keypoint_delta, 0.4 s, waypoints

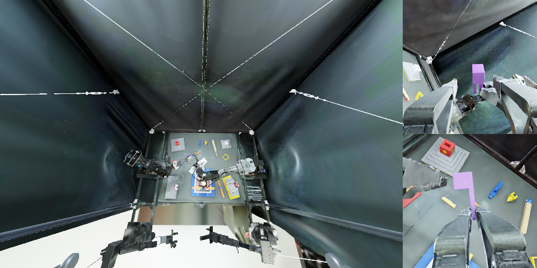R -47 950 219, -36 61 71, 78 -23 59, 3. L -115 961 233, 76 -22 61, 7 -91 -42, 45. Camera 1234, 1 90 43, 100 -1 0

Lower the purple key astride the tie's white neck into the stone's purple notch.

R500500500503499503496501497 L524491511497493499497500504
